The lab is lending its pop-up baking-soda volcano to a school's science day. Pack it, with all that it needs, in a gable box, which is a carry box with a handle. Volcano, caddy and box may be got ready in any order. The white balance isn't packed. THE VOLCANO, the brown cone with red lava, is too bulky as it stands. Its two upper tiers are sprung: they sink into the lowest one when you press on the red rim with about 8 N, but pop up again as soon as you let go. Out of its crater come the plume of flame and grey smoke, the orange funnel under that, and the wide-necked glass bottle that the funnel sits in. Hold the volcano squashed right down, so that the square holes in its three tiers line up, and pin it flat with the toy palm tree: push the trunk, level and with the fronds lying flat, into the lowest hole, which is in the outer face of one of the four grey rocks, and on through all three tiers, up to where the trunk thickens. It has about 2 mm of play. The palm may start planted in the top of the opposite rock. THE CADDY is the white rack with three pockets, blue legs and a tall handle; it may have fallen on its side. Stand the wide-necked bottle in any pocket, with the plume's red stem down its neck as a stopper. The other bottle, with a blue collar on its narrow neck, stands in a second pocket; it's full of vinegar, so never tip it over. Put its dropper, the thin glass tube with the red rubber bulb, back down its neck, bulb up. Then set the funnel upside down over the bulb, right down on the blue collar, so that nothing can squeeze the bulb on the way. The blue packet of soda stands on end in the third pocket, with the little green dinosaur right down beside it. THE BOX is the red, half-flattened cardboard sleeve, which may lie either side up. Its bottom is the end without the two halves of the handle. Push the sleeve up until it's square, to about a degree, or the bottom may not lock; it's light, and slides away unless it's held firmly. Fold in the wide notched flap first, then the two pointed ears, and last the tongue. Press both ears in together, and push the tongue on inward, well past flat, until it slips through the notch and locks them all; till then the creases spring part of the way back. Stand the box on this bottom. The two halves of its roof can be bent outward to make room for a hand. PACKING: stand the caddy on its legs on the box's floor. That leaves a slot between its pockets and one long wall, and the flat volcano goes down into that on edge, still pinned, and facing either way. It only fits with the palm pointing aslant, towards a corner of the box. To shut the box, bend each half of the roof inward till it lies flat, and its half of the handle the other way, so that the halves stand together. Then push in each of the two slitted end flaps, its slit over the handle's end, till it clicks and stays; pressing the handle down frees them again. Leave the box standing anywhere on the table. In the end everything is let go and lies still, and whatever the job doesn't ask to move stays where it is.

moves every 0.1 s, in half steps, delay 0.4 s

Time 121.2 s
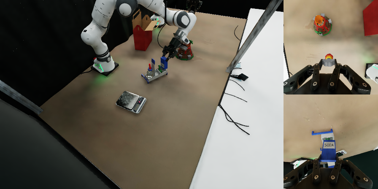C552 R541654458444569454549483414056e477551472 L618617584500600500415500553049e561518688

R496516501
R498514501
R499510504
R500508506
R501506508502500499490
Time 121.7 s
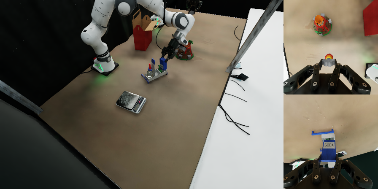C552 R539656458445570454550483415056e476550472 L618617584500600500415500553049e561518688

R502508506504500501490
R504508499508500504490
R507512496513500506490
R508512493513500508490
R508510491513502506490
